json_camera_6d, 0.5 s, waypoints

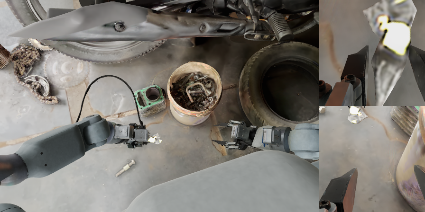R 195 95 963, -71 -1 71, 16 -98 14, 50. L -45 128 1114, 54 17 82, -2 98 -19, 33. Camera 1190, 0 -28 -96
{"right": {"position": [0.195, 0.095, 0.963], "rotation": [-0.689, -0.216, -0.692, 0.163, -0.976, 0.143], "gripper": 0.050}, "left": {"position": [-0.045, 0.128, 1.114], "rotation": [0.842, -0.084, -0.533, -0.020, 0.982, -0.188], "gripper": 0.033}}

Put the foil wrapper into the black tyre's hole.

{"right": {"position": [0.157, 0.131, 1.004], "rotation": [-0.724, -0.170, -0.669, 0.190, -0.981, 0.043], "gripper": 0.058}, "left": {"position": [0.033, 0.122, 1.072], "rotation": [0.797, 0.076, -0.599, -0.149, 0.986, -0.074], "gripper": 0.000}}
